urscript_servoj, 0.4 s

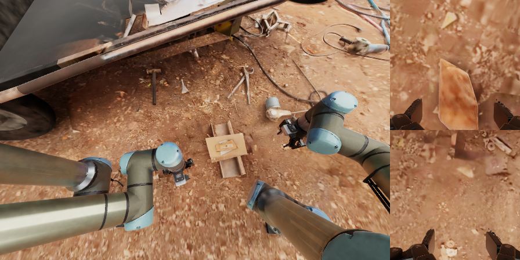R joints 61 -104 136 -122 -91 47, 349 -445 112, 0 0 -100, 97 26 0, 66. L joints 10 -93 139 -137 -90 -99, 194 81 51, 0 0 -100, -35 94 0, 88. Camera 89 -14 759, 43 3 -90, 3 -100 -2
servoj([1.0604, -1.8115, 2.3752, -2.1361, -1.5827, 0.8151]) # right
rq_move(63) # right
servoj([0.1830, -1.6164, 2.4271, -2.3928, -1.5733, -1.7362]) # left
rq_move(0) # left

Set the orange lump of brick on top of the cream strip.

rq_move(64) # right
servoj([0.1828, -1.5356, 2.4623, -2.5072, -1.5726, -1.7364]) # left
